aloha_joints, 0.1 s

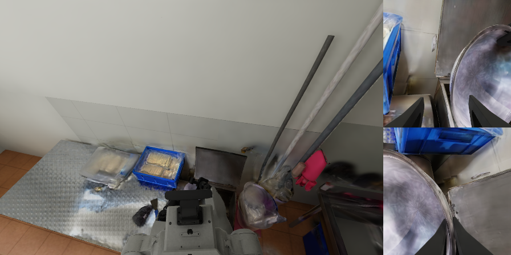R joints 9 -6 16 124 62 -36 64, 480 -55 224, 62 35 -70, 77 -45 46, 7. L joints -30 9 -8 -119 12 12 19, 423 83 178, 83 -52 -19, -48 -85 22, 48. Camera -94 -22 1424, 70 0 -71, -4 -100 -3
[-0.528, 0.160, -0.137, -2.076, 0.215, 0.217, 0.326, 0.54, 0.161, -0.102, 0.275, 2.168, 1.089, -0.624, 1.111, 0.08]

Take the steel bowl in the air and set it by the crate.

[-0.528, 0.160, -0.137, -2.076, 0.215, 0.217, 0.326, 0.55, 0.149, -0.097, 0.274, 2.175, 1.099, -0.606, 1.092, 0.00]
